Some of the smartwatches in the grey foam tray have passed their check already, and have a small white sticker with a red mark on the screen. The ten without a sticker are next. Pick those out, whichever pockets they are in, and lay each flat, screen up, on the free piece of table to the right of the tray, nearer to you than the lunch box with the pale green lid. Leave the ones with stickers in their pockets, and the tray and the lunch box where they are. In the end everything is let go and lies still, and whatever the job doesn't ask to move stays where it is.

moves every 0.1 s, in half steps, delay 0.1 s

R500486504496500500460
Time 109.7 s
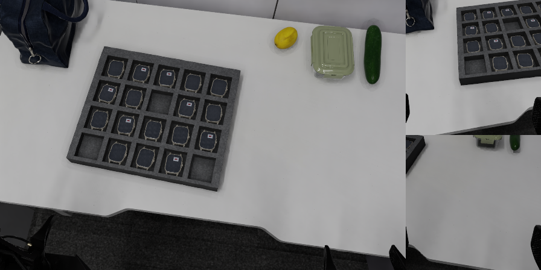C569 R567678265502554584600496500100 L422677282520558579595509469100

R501472509491500501460
R502442532482500502463
R505418552473500503482
R508408590466500503493
R510410615463500502500
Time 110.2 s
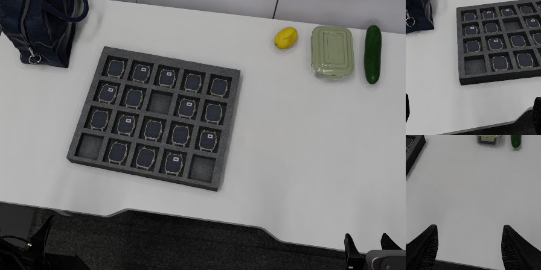C569 R567666272501565576600498500048 L422677282520558579595509469100

R511434643461500502500
R512454659461500502500
R505486666463500502500
R497510669464500504500
R475536661466504506500
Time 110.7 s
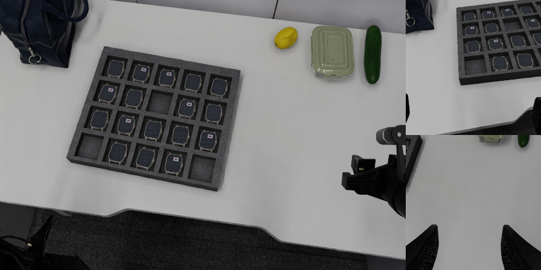C569 R568657305498583556600502501048 L422677282520558579595509469100

R458550653467506507500
R434568638468508506500
R419576626472508504500
R401586605475510502500
R388590589477510501500
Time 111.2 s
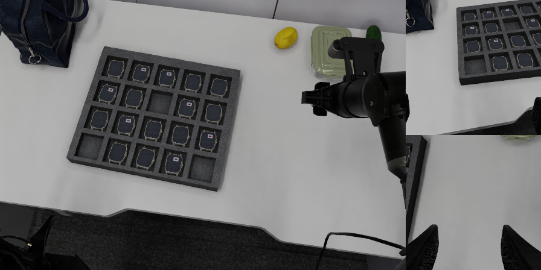C569 R554671334495593536600507496048 L422677282520558579595509469100

R379592566480512499500
R372594552483512496500
R366594532487512494500
R363592520488512493500
R361592502490512492500
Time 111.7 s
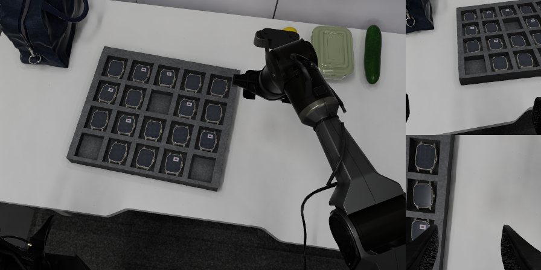C569 R525691344498597524599505489048 L422677282520558579595509469100

R360590490493512493500
R364588474496512493500
R369584463497512492500
R392572462500512493500
R413562465503510493500
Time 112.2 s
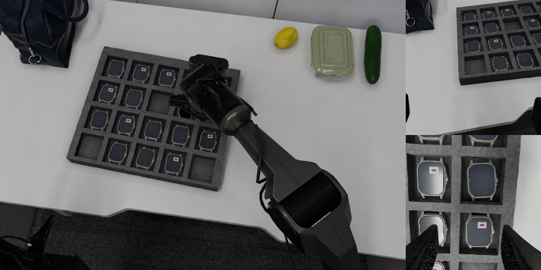C569 R496710338503598520598500482048 L422677282520558579595509469100

R451548479504508495500
R477540494502504496500
R494524506
R501514509
R501506509
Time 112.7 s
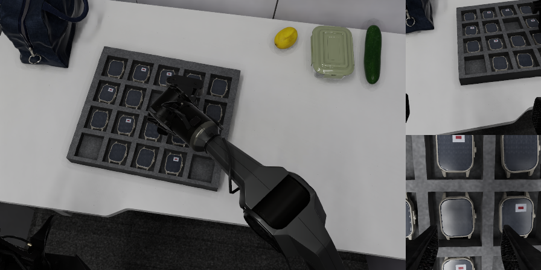C569 R490717334506598519598498479048 L422677282520558579595509469100

R503502508
R503502508
R502502506
R500502504
hold
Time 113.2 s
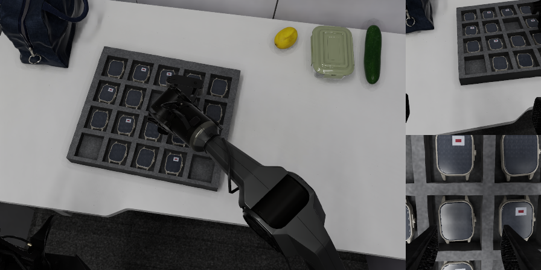C569 R490718335507598520598497479048 L422677282520558579595509469100

hold
hold
hold
R492502503500500500492
R483506504500500500492
R482516502
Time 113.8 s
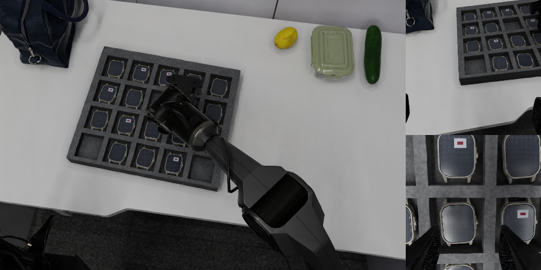C569 R489718336506598521598498479041 L422677282520558579595509469100

R487524499
R492528495
R494528494
R495518496
R498510497
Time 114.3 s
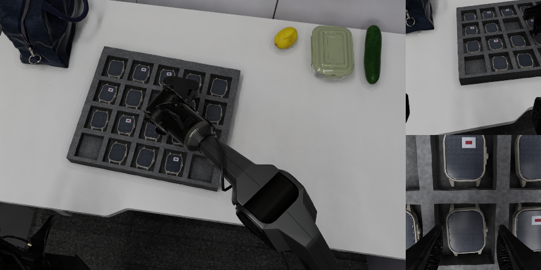C569 R487723337507598520598498478041 L422677282520558579595509469100

R498504497
R500504496
R500504496
R500504496
R500504496
R500504496
R500502496
hold
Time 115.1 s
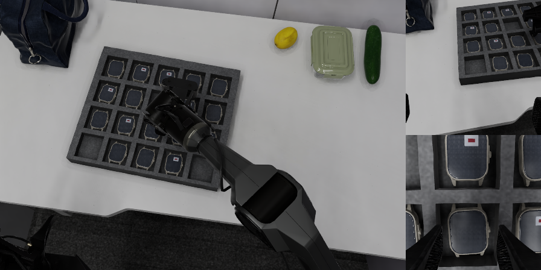C569 R487723336507598520598497478041 L422677282520558579595509469100

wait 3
R500506500
R500510500
R498514501
R497518502
R497518502
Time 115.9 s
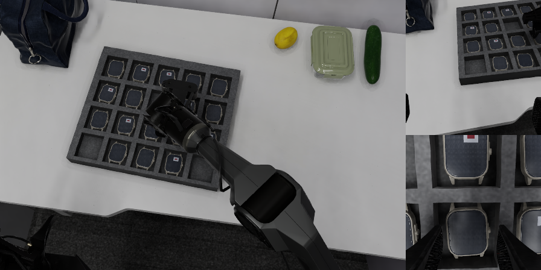C569 R487725336507598520598497478041 L422677282520558579595509469100

R497518502
R498516501
R498512501
R498508501
hold
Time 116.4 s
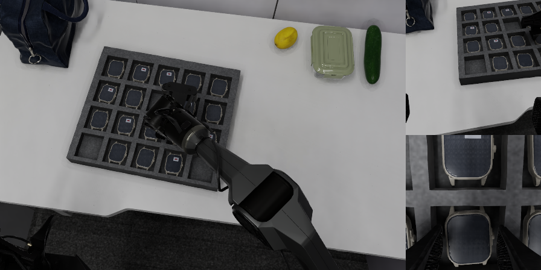C569 R487728336507598520598497478041 L422677282520558579595509469100

hold
hold
hold
R500500500501498502484
R500500500500498500484
R500500500500498500487
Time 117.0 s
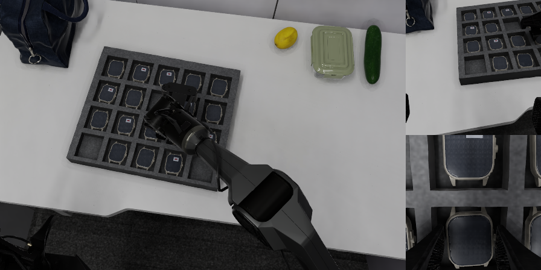C569 R487728336507598520598498479038 L422677282520558579595509469100

R500500500500500500487
R500500500500500500487
R500486500
R501474502
R503446501501500502490
R504418502504500502490
R503426501
R499446503
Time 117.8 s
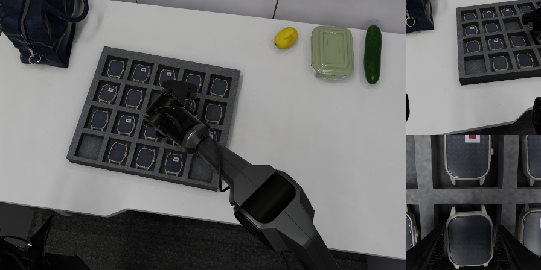C569 R487722337507597521598498479038 L422677282520558579595509469100

R499468503
R500480500
R500480500
R500480500
R498482501
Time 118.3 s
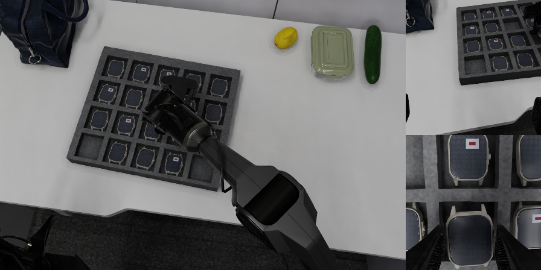C569 R487720337507597521598498479038 L422677282520558579595509469100

R498486501
R500492500
hold
hold
hold
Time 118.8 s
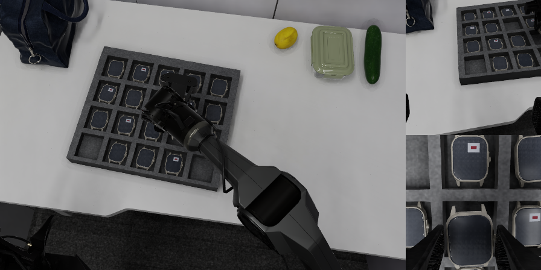C569 R487718337506597522598499479038 L422677282520558579595509469100

hold
R513494499
R526488500
R565486501
R599490505
R632498510
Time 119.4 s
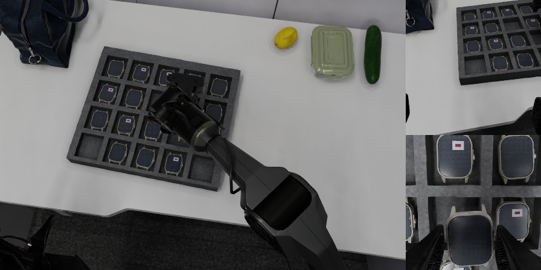C569 R495715335507598521598497479038 L422677282520558579595509469100

R649504513
R656506513
R656506513
R655506512502500503490
R654508510
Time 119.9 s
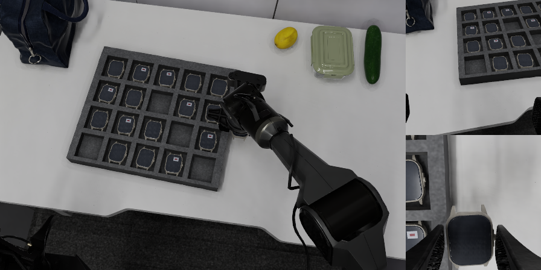C569 R528715336507598520598497478038 L422677282520558579595509469100

R656510509
R656510509
R644530509
R630548509503498501490
R584568508
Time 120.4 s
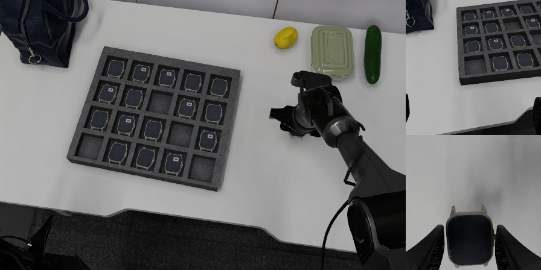C569 R560718337506598520598498478038 L422677282520558579595509469100

R547578506
R517576504
R504566502
R502548503
R502538503
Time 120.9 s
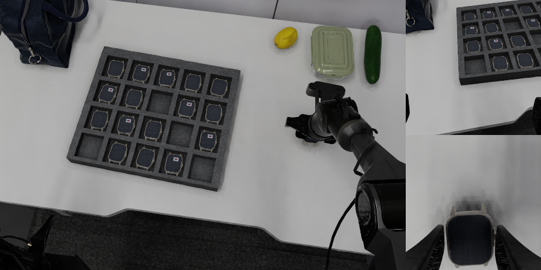C569 R565729337505598520598499479038 L422677282520558579595509469100

R503528501500502500514
R503522501500502500510
R504518500500502500506
R504516500
R503518498
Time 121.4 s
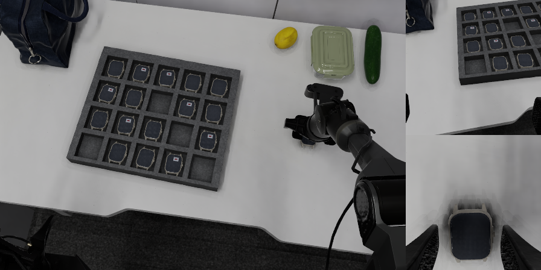C569 R565730338505598521598499479048 L422677282520558579595509469100

R503518498
R503514498
R504508500
R503504501
hold
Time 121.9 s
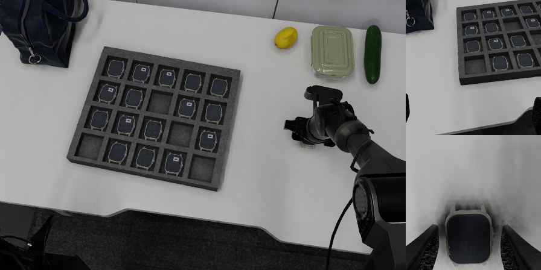C569 R565733337505598521598499479048 L422677282520558579595509469100

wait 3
R500480500
R500462500
R479424504
R455388512
R403400522501500502493
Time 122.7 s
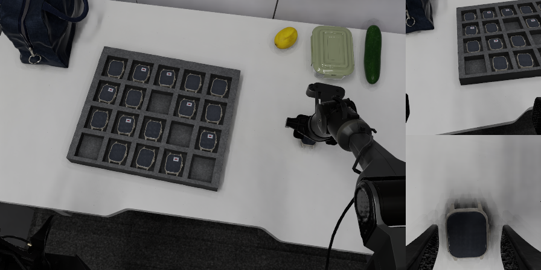C569 R564725339506598521598498479048 L422677282520558579595509469100

R355426529501500502493
R329460530
R323480528497498499500
R327494526
R331498526
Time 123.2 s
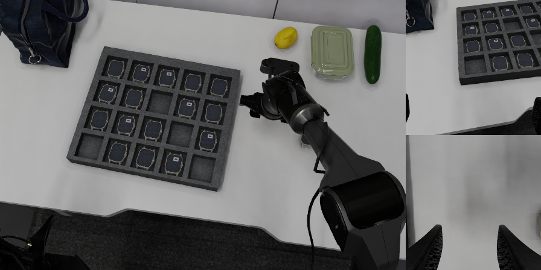C569 R531716347505597522598500480041 L422677282520558579595509469100

R352508522
R373516518
R420526509
R455530500
R481520496
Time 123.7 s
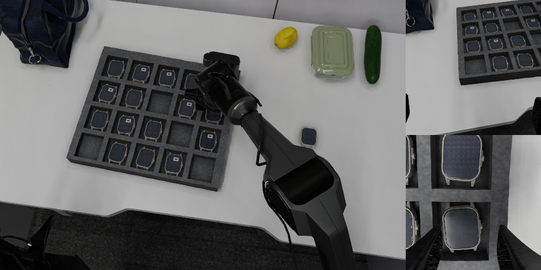C569 R508722351505598521598499480041 L422677282520558579595509469100

R493504497
R496494500
R497490499
R497490499
R496490498
R497490499
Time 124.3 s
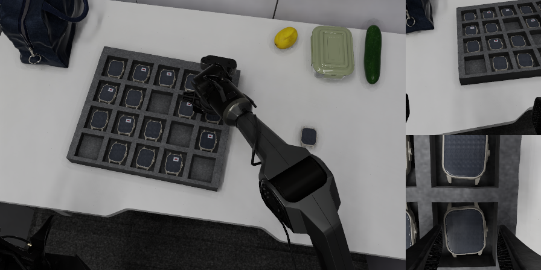C569 R508724351506598520598498480041 L422677282520558579595509469100

R497492499
R498496497
R498498497
hold
hold
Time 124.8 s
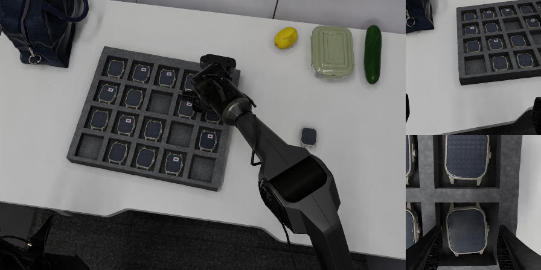C569 R507723351506598520598498480041 L422677282520558579595509469100

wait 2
R500504500
R498510501
R497514499
R496520500
R497526499
R498530501
R498532501
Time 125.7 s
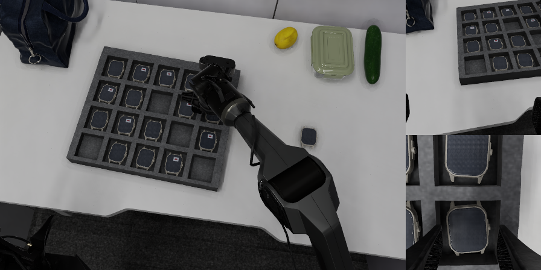C569 R507724350507598520598497479041 L422677282520558579595509469100

R498528501
R497522502
R498518504
R498516504
R498514504
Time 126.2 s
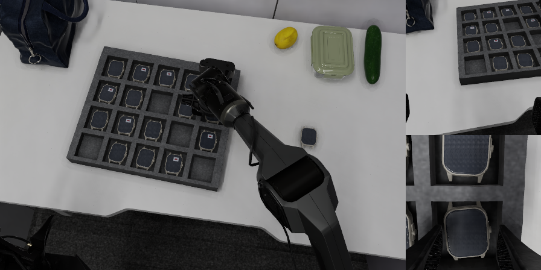C569 R507726350507598520598497479041 L422677282520558579595509469100

R498514504
R498514504
R499510503
R500506500
hold
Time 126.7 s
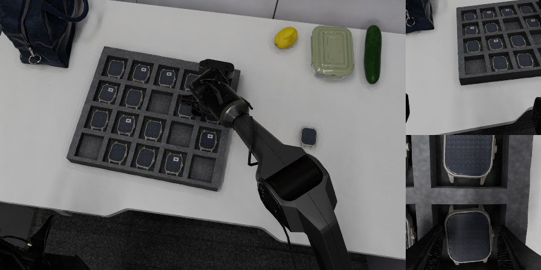C569 R507728351507598520598498480041 L422677282520558579595509469100

hold
hold
hold
R500500500500500500484
R500500500500500500484
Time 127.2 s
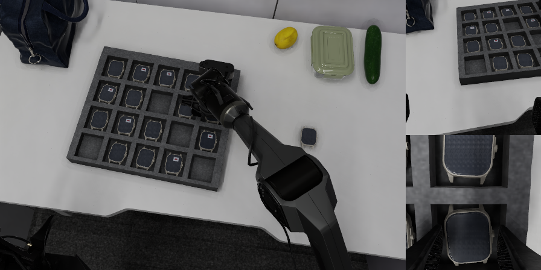C569 R507728351506598520598498480038 L422677282520558579595509469100

R502500499500500500487
R500500500500500500488
R502500499500500500488
R501486502
R501474502
R503446501
R504418502
R501428502
R498446501
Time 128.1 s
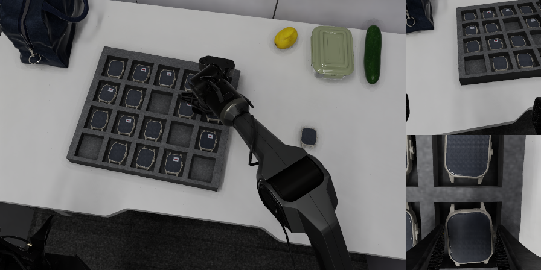C569 R507721351507598520598497480038 L422677282520558579595509469100

R497470499
R499480498
R497480499
R497480499
R497482499
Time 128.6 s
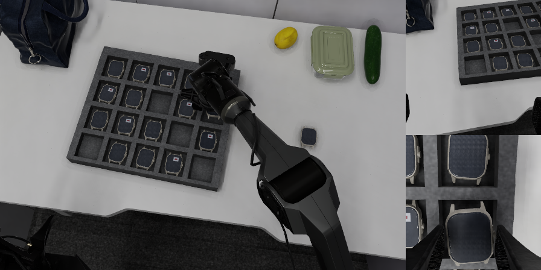C569 R507719351507598520598497480038 L422677282520558579595509469100

R497488499
R498494501
hold
hold
hold
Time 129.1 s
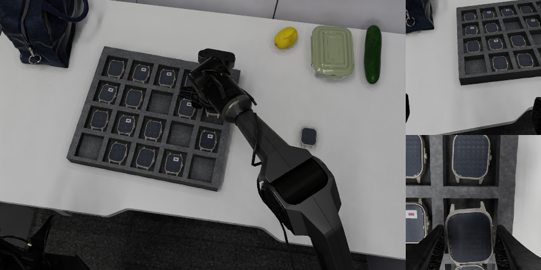C569 R506717351506598521598498480038 L422677282520558579595509469100

hold
R517494501
R533486503
R579486504
R618490505
R650500511
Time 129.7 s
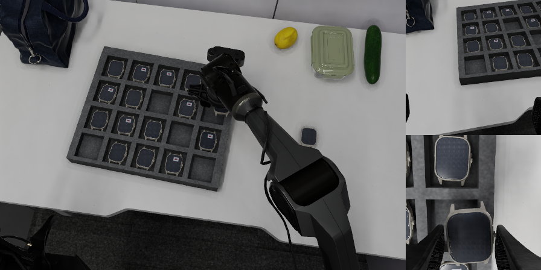C569 R517715351507598519598497480038 L422677282520558579595509469100

R666504517
R670508516504500502490
R672508515
R663520513
R656534513
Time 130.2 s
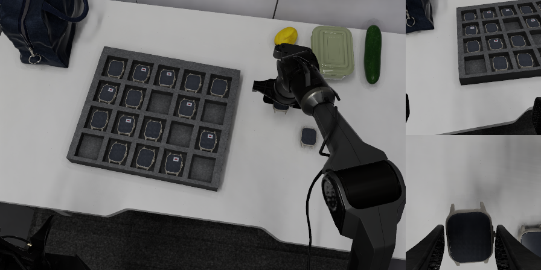C569 R553716353506598519598498478038 L422677282520558579595509469100

R612558511503498501490
R570578509
R529580505
R506578501
R497558499
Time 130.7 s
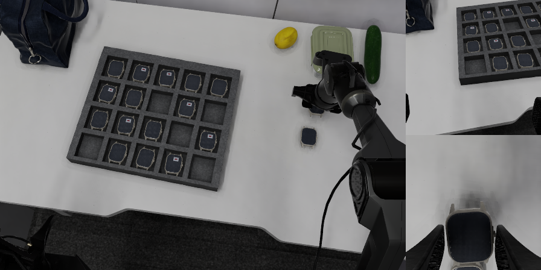C569 R569726354506598520598499478038 L422677282520558579595509469100

R494544502
R496530500500500500514
R496524500500500500511
R496520498500500500506
R496520498
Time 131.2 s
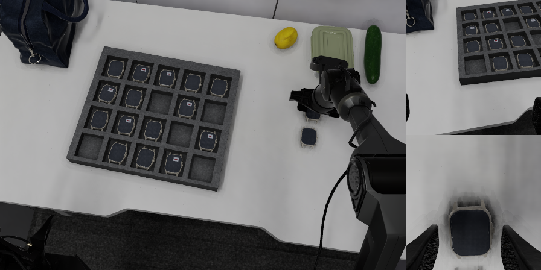C569 R569730355505598521598499479048 L422677282520558579595509469100

R496520498
R496518498
R496516498
R498510497
R499504498
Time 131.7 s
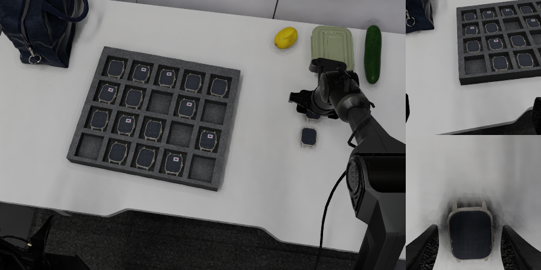C569 R569732354505598520598499479048 L422677282520558579595509469100

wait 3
R500482500
R500462500
R477426505
R454390513
R402398525507500500492
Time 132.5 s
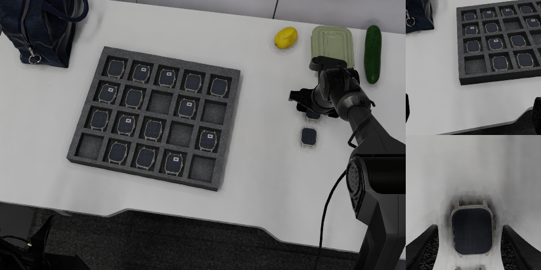C569 R567725355505598520598499478048 L422677282520558579595509469100

R361426532509498499492
R336458534511498498500
R330478536509498496500
R336494534508500495500
R339500535508500495500
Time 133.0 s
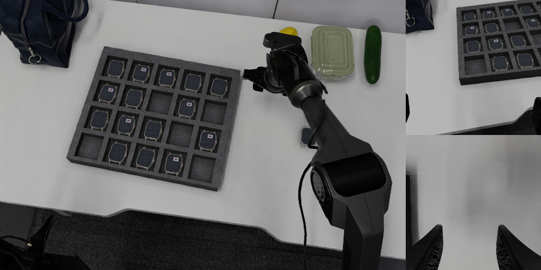C569 R534716364505596528598501480040 L422677282520558579595509469100

R364508529507500493500
R385516524506502494500
R432526513
R467530505
R496520500
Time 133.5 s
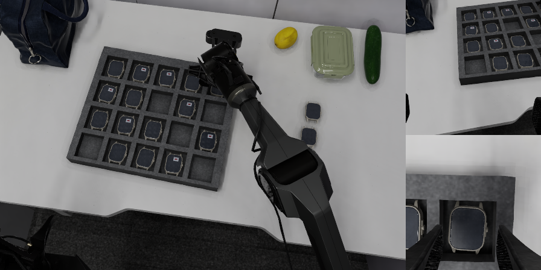C569 R510722368506595532598500481040 L422677282520558579595509469100

R505504504
R505492504
R505488504
R508490502
R507492500
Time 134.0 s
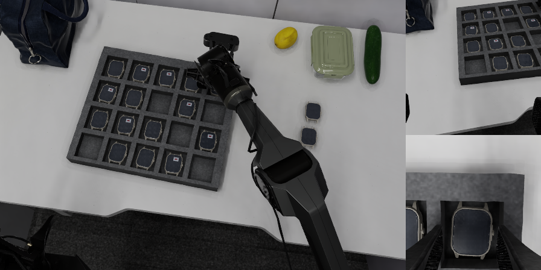C569 R510723369507595532598499480040 L422677282520558579595509469100

R507494500
R504494500
R503494501
R500494500
R498494501
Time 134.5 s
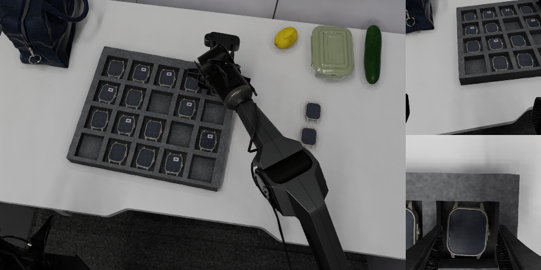C569 R511723369509595531598498480040 L422677282520558579595509469100

R498494501
R498496501
R500498500
hold
R498504501
R498508501
R496514500
R496520500
R497524502
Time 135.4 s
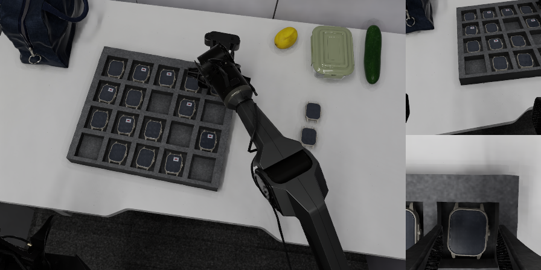C569 R511723369509594532598498480040 L422677282520558579595509469100

R497530502
R498532501
R497534499
R498528501
R498522501
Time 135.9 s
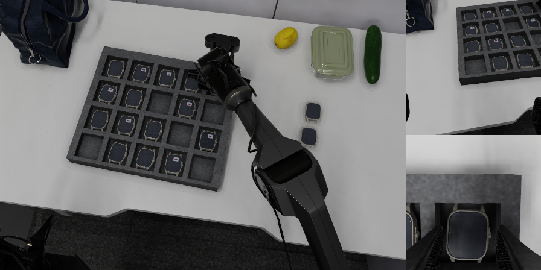C569 R511725369509594532598498479040 L422677282520558579595509469100

R498520501
R498518501
R497518499
R497516499
R499512498
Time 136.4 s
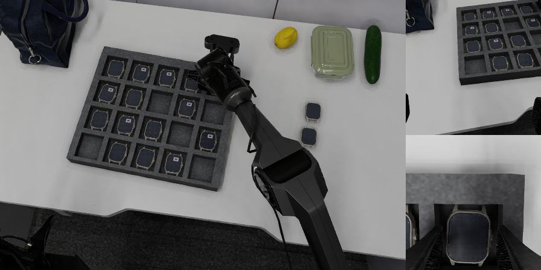C569 R510727369508594532598498480040 L422677282520558579595509469100

R500506500
hold
hold
hold
hold
R500500500500500500485
